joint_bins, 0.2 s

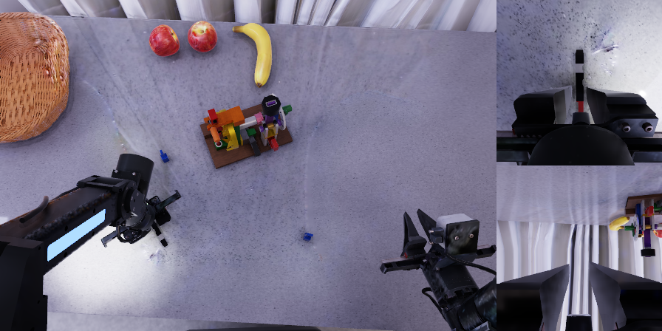R joints -26 34 12 -5 -28 -15, 259 -287 190, 91 9 -41, -10 99 0, 21. L joints -10 113 53 -30 2 -41, 294 200 13, 0 -1 -100, -53 85 -1, 21. Camera 156 -5 766, 34 -1 -94, -3 -100 0

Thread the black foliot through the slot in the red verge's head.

128 128 128 128 128 128 60 129 128 129 127 129 129 0
